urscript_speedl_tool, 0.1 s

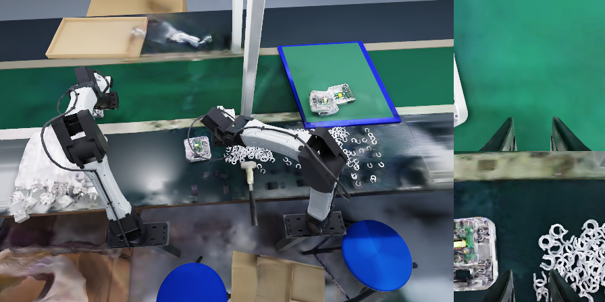R -19 807 483, -13 85 51, 99 9 11, 27. L -494 845 673, -4 86 51, 100 0 8, 27. Camera 928, -1 89 46, 100 1 0

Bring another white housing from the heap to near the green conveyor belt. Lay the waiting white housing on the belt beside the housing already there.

speedl(in_tool([0.000, 0.247, -0.113, -0.10, -0.11, 0.03]), a=5) # right
rq_move(182) # right
speedl(in_tool([-0.118, 0.254, -0.083, -0.12, -0.17, -0.02]), a=5) # left
rq_move(182) # left
